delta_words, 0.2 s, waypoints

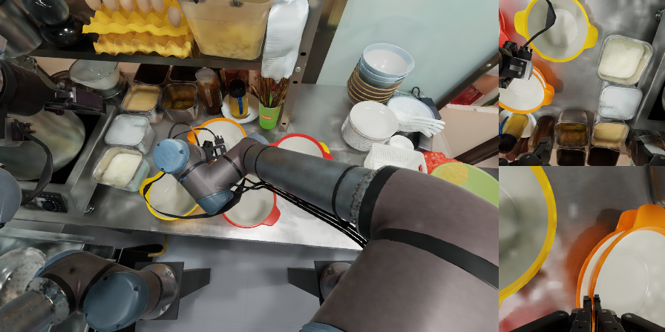R -137 655 341, 10 90 43, 22 -44 87, 4. L -361 343 304, 0 88 48, -100 1 -1, 87. Camera 769, 0 90 44, 100 0 0

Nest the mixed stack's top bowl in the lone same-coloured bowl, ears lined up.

R left 1 down 17 near 1 tipaway 0 close 4 L open 1
